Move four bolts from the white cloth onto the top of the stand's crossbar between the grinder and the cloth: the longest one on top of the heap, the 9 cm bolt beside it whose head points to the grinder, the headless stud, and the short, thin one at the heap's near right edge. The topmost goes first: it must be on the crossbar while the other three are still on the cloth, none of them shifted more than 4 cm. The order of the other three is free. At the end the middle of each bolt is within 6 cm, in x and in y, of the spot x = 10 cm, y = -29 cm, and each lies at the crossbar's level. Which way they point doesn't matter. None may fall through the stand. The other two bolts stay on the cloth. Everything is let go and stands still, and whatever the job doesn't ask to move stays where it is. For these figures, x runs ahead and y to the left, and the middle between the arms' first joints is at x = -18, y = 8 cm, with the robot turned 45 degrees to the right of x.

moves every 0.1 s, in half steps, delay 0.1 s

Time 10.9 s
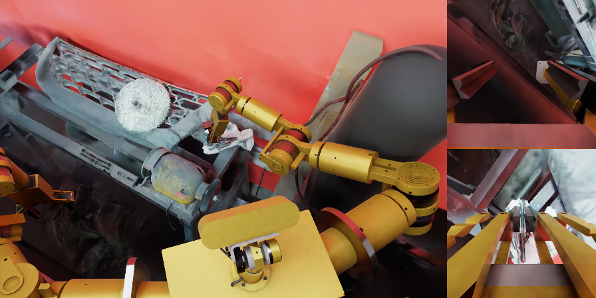C560 R485810439477597504484492598007e553717385 L367770347500600502596500527092e335724315

R500502497500500500493
R501502499500500500493
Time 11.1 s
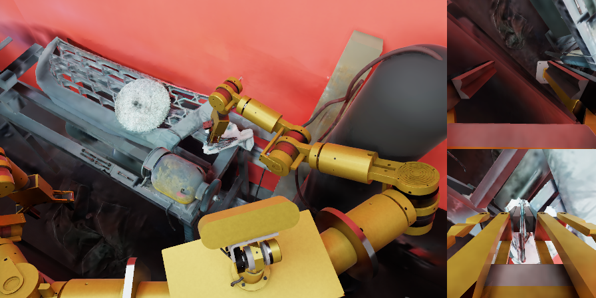C560 R485810439477597505484492598007e553718385 L367770347500600502596500527092e335724315

hold
R501480499
